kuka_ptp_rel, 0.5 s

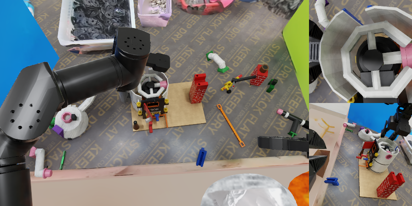R joints -91 -102 72 -112 -142 77 3, 308 -281 289, 23 77 -59, 28 -64 -72, 12. L joints -110 9 -120 -73 25 55 -76, 560 119 147, 3 25 -97, -100 2 -2, 36. Camera 146 3 873, 42 0 -91, 0 -100 0

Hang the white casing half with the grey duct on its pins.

R: GRIP(12.3)
L: PTP_REL {A1 1.82, A2 0.82, A3 2.53, A4 0.09, A5 -6.73, A6 -5.54, A7 -2.51}
L: GRIP(0.0)
